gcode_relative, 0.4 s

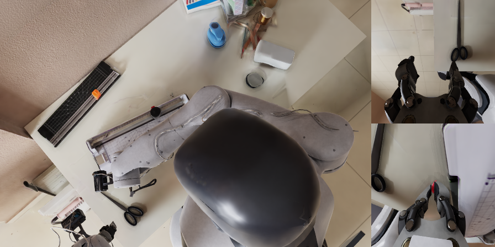R 306 170 12, 4 6 -100, 84 -54 0, 6. L 213 361 90, 17 0 -99, 0 -100 0, 78. Camera 138 69 1282, 14 -12 -98, -67 -74 0

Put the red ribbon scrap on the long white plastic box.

T1 G91 G1 X-5.4 Y0.8 Z48.4 A0.0 B0.0 C0.0 S0.0
T2 G91 G1 X0.0 Y0.0 Z0.0 A0.0 B0.0 C0.0 S79.8
